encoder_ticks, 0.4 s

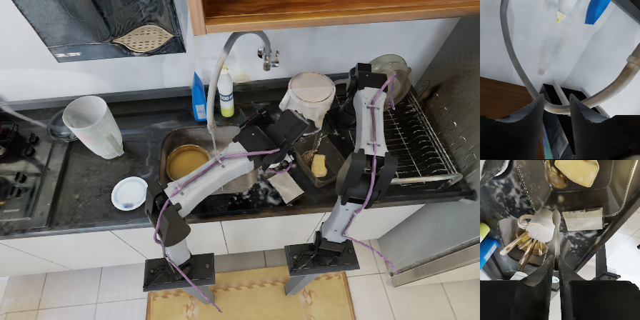R joints -16 101 106 -87 -7 62, 329 -271 233, 17 8 -98, -96 -21 -18, 7. L joints -60 97 101 -54 -57 108, 337 -26 370, 90 12 -42, -31 86 -41, 33. Camera -196 34 983, 52 -3 -85, -9 -100 -2
1862,3198,3253,1062,1966,2751,7,1370,3155,3199,1433,1404,3275,33

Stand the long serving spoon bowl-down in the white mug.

1982,3311,3280,1081,1766,2883,0,1369,3142,3223,1424,1413,3276,33
